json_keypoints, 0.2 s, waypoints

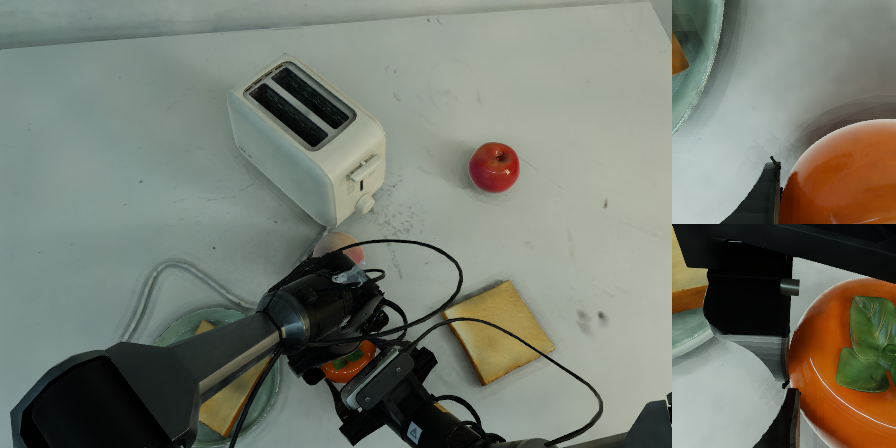R 181 5 42, 67 47 -57, 59 -81 2, 75. L 209 27 32, -1 1 -100, 56 -83 -2, 80. Camera 24 47 767, 45 -5 -89, -10 -99 0
{"right": {"points": [100.3, -52.2, 110.7, 152.8, 43.1, 41.1, 208.9, -33.8, 43.3]}, "left": {"points": [210.7, 25.2, 151.5, 237.0, -14.8, 30.6, 181.2, 67.9, 32.4]}}

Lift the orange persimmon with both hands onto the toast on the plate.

{"right": {"points": [102.2, -53.3, 112.2, 157.6, 39.6, 43.2, 209.2, -34.6, 43.9]}, "left": {"points": [212.2, 23.3, 160.0, 238.4, -15.4, 39.8, 185.2, 62.6, 40.2]}}
